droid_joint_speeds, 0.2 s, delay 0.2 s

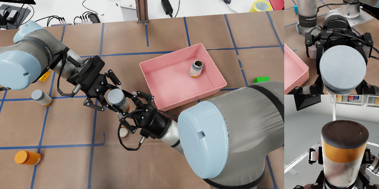R joints 109 -44 122 71 -53 -161, 395 75 306, 45 79 41, -87 50 0, 49. L joints -89 -94 -103 -101 52 131, 399 82 265, -36 -63 -69, -87 49 0, 51. Camera 175 -23 820, 41 5 -91, -2 -100 -6

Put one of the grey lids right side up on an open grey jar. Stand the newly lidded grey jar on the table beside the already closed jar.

[-0.01, 0.00, 0.00, -0.01, -0.01, 0.00, 0.24, 0.00, 0.00, 0.00, 0.00, 0.00, 0.00, 0.88]
